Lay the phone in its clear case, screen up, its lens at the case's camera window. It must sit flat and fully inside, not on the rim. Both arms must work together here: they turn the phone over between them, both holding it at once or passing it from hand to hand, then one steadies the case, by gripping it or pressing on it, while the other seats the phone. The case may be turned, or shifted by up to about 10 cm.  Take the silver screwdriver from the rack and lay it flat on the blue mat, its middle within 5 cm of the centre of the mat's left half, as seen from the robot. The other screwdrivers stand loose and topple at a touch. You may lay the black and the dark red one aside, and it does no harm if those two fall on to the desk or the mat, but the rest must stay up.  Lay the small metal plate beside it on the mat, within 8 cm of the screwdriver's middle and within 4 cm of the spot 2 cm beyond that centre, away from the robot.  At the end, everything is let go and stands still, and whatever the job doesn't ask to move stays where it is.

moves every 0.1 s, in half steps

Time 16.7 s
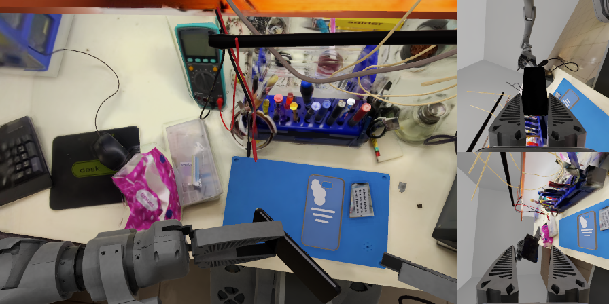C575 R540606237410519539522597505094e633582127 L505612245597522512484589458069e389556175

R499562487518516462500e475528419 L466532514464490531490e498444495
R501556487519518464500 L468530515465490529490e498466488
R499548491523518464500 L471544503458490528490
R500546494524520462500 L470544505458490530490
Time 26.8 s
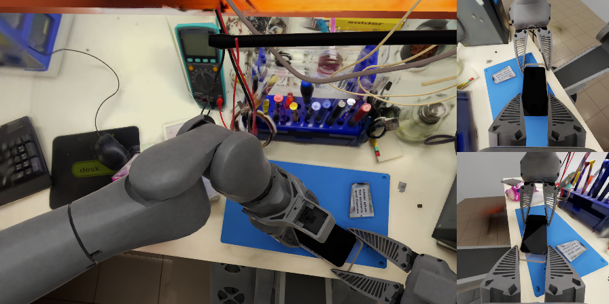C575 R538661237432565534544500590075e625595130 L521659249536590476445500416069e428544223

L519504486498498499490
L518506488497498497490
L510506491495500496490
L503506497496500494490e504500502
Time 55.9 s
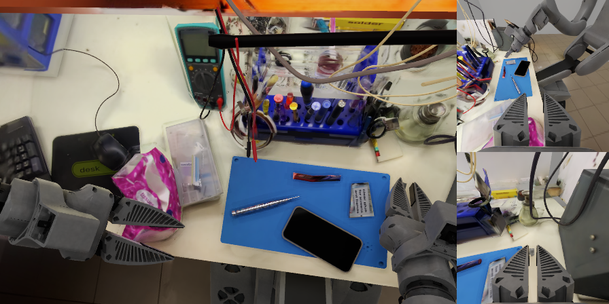C575 R572662269527569567593499463017e547620134 L463629244566572478469499405044e391533186

R496502498500500500492
R496502498500500500494
R496500500500500500495
R494500500500498500495
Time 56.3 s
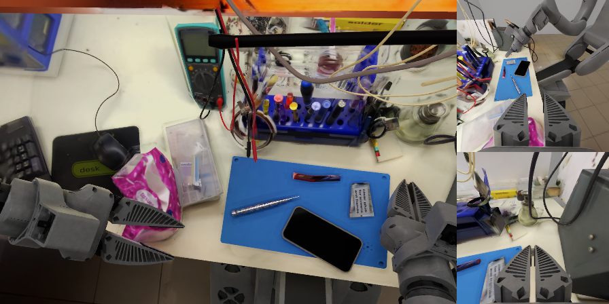C575 R573662269528569567593499463008e547620134 L463629244566572478469499405044e391533186

R494500500500498500495
R494500500500498500495
R494502500499500502495
R494502500499500502506
R494500500
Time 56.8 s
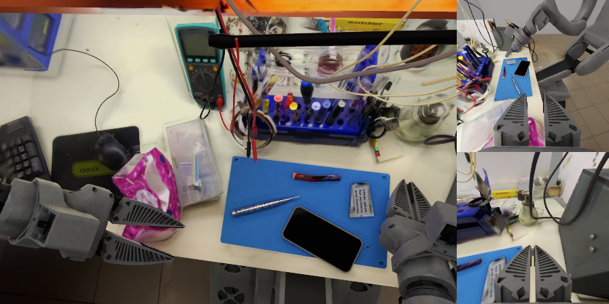C575 R572662269527569567593499463008e547620134 L463629244566572478469499405044e391533186

hold
hold
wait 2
R496488500501494498500
R494476500503490499500
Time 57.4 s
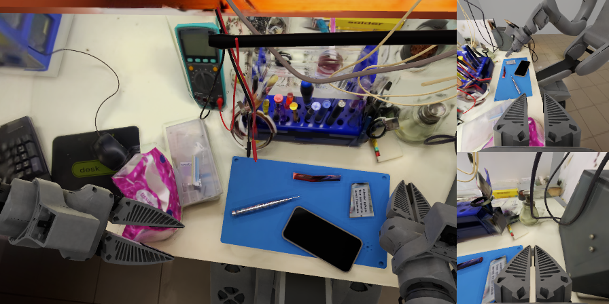C575 R572661268526569568594499465008e548620134 L463629244566572478469499405044e391533186

R477458504504478500500
R464450503504468500500
R442452505505460498500
R424460506505458498500
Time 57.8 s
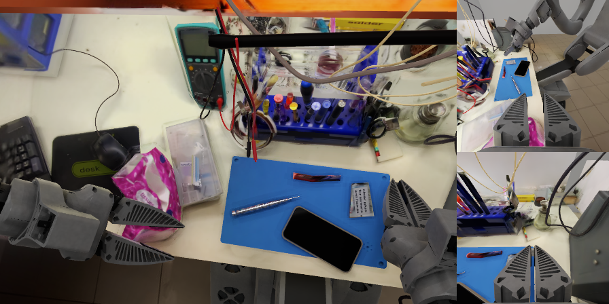C575 R562653268509567574599500487008e556622135 L463629244566572478469499405044e391533186

R403476504501460498500
R393486504499466497500
R399492509500470496500
R395494509501472498500
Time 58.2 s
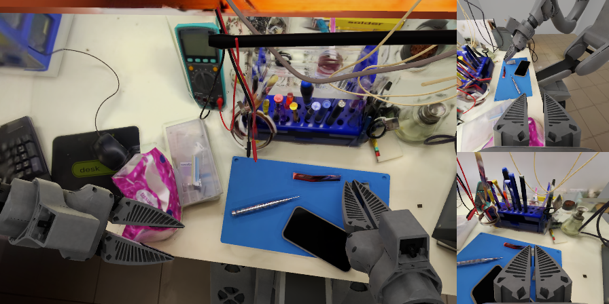C575 R540651268492568573599500512008e564622139 L463629244566572478469499405044e391533186

R396494507501472498500
R387494506498470499500
R389494507498470499500
R397492510501472498500
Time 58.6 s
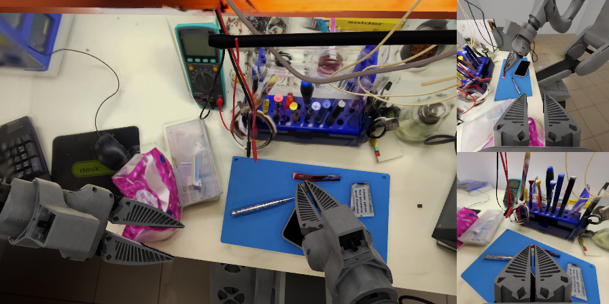C575 R517651268477569569595500532008e567621147 L463629244566572478469499405044e391533186

R402500508500476500500
R414508510500482500500e521488545
R442522511502492501500e529492529
R472532515
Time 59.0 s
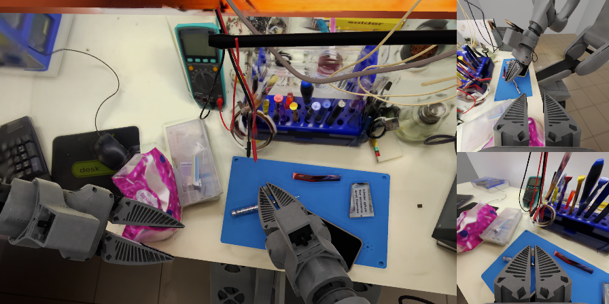C575 R501655268469569565591500542008e569620154 L463629244566572478469499405044e391533186

R489536511
R495532507
R502520505e528498505
R500512504e525496508
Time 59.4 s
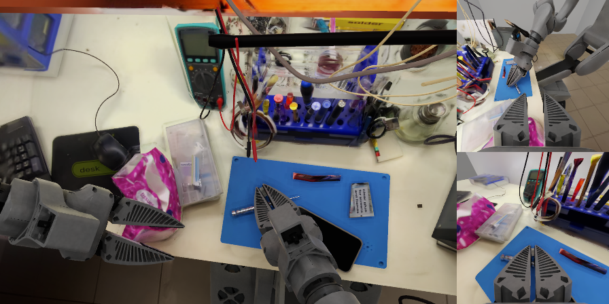C575 R500661269469569566591500542008e573620153 L463629244566572478469499405044e391533186

R505502509
R502498505
hold
hold
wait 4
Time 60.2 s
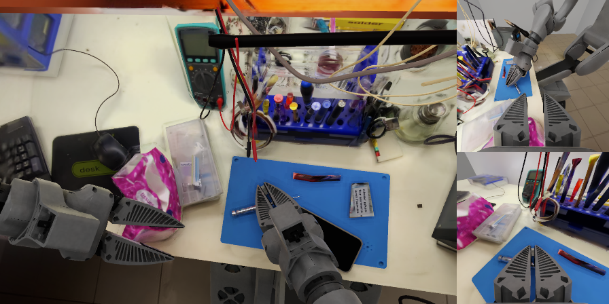C575 R500661269470569566591500542008e574620154 L463629244566572478469499405044e391533186

hold
R500500500500500500514
R500500500500500500512
R500500500500500500508
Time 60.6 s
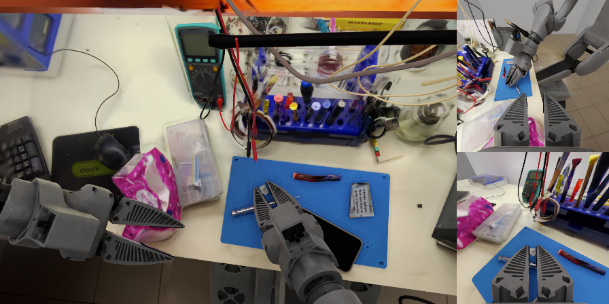C575 R500661269470569566591500542019e574620154 L463629244566572478469499405044e391533186

hold
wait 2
R500490500
R500480500
R502458501
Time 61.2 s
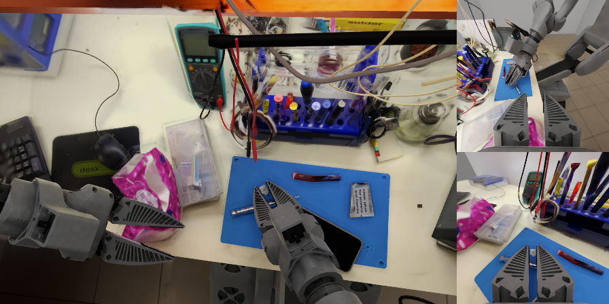C575 R500658269470569566591500541019e574619154 L463629244566572478469499405044e391533186

R503442499
R516430487500494500500e506494522
R531428476502488501500e530492521
R565430468503484497500
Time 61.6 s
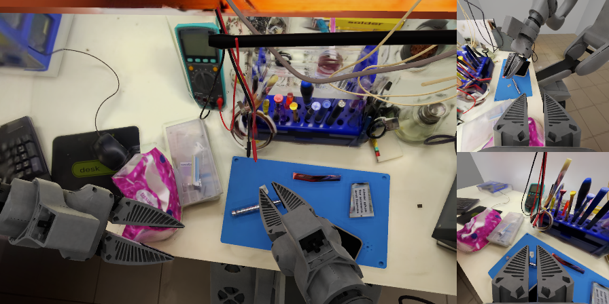C575 R504644266465568564589501546019e576618158 L463629244566572478469499405044e391533186

R573438452503480497500
R579446448503482497500
R580450451502482496500
R562464465502486496500e609456497
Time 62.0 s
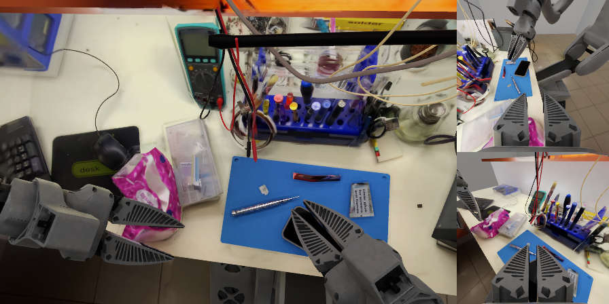C575 R517633256457568560582501557019e594613158 L463629244566572478469499405044e391533186

R546478478502490496500e589458493
R525488491
R511494500
R502496501
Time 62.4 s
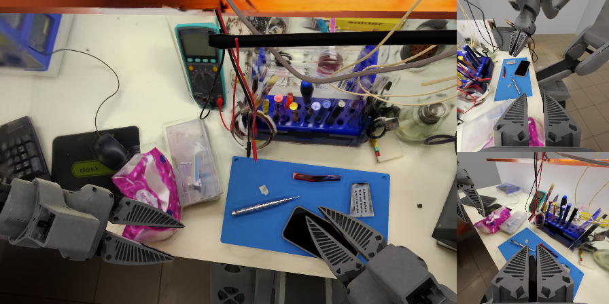C575 R521631253456568559580500560019e604609157 L463629244566572478469499405044e391533186

hold
hold
hold
hold
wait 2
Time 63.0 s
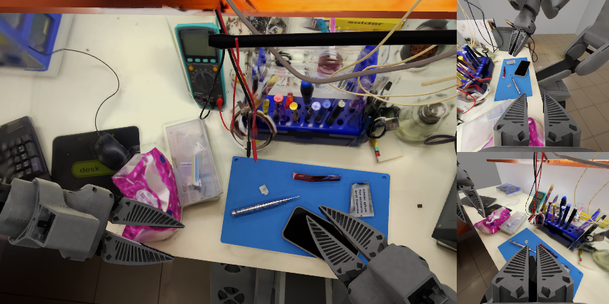C575 R522631254456568559580500560019e604609158 L463629244566572478469499405044e391533186

hold
hold
hold
hold
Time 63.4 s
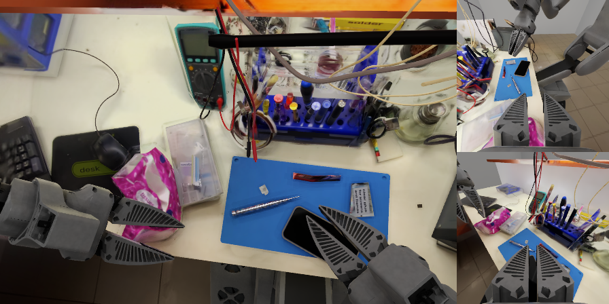C575 R522631254456568559580500560019e604609158 L463629244566572478469499405044e391533186

hold
hold
hold
hold
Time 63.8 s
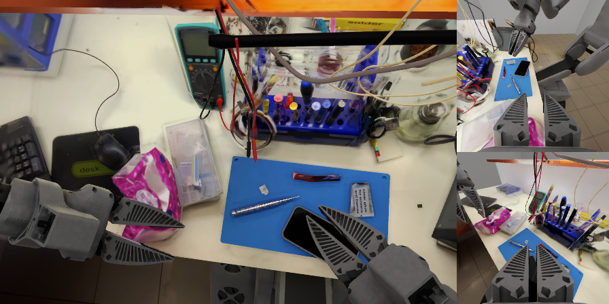C575 R522631254456568559580500560019e604609158 L463629244566572478469499405044e391533186

hold
hold
hold
hold
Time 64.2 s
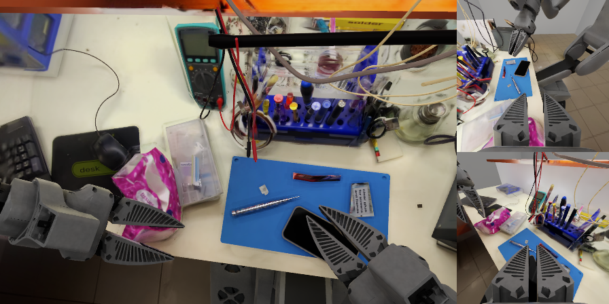C575 R522631254456568559580500560019e604609157 L463629244566572478469499405044e391533186

done
